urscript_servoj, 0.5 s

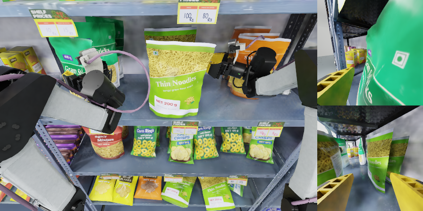R joints 0 115 69 65 -64 17, 484 -134 166, 41 90 14, 91 -42 0, 77. L joints -20 87 33 86 -66 27, 351 315 195, 63 74 22, 75 -66 5, 75. Camera -137 47 427, 79 3 -62, 2 -100 -1
servoj([-0.0062, 2.0088, 1.2047, 1.1289, -1.1224, 0.2967]) # right
rq_move(47) # right
servoj([-0.3470, 1.5145, 0.5796, 1.5039, -1.1445, 0.4777]) # left
rq_move(51) # left

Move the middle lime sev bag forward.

servoj([0.0513, 2.1089, 1.3797, 1.0235, -1.0289, 0.2526]) # right
rq_move(19) # right
